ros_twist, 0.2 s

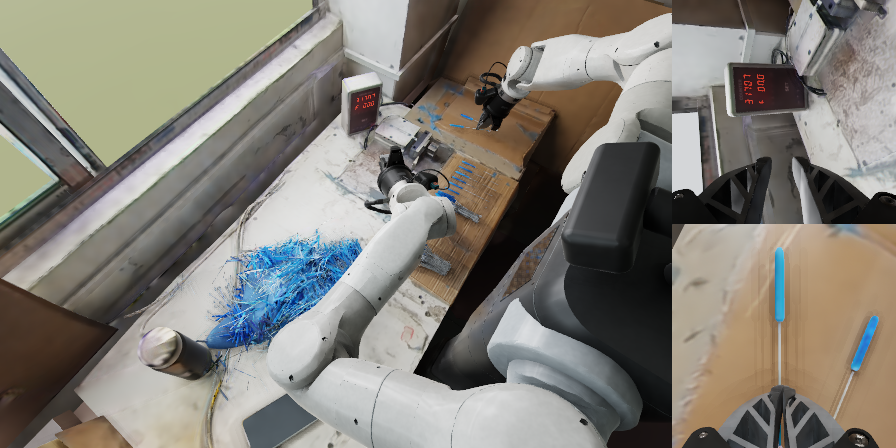R 237 -670 36, 22 -2 -98, 39 -91 11, 1. L 380 -243 194, 64 -64 -42, -30 30 -91, 15. Camera 171 270 833, 28 -42 -87, -83 -56 0

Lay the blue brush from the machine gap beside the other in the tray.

right_twist: {linear: {x: -0.020, y: -0.007, z: 0.005}, angular: {x: 0.01, y: 0.00, z: -0.47}}
right_gripper: {position: 0.000}
left_twist: {linear: {x: 0.000, y: 0.000, z: 0.000}, angular: {x: 0.00, y: 0.00, z: 0.00}}
left_gripper: {position: 0.016}
